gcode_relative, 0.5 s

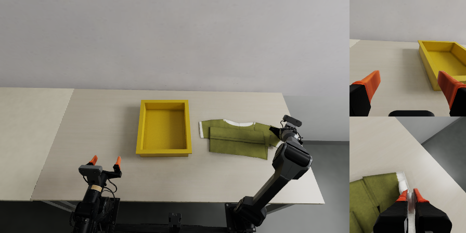R 410 -598 53, 41 -43 -80, -60 -79 12, 11. L 178 298 173, 97 -3 -23, -2 -100 7, 100. Camera -138 0 996, 56 1 -83, 5 -100 2

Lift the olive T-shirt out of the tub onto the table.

T1 G91 G1 X-9.3 Y-26.9 Z-21.2 A1.2 B1.3 C-2.2 S0.0
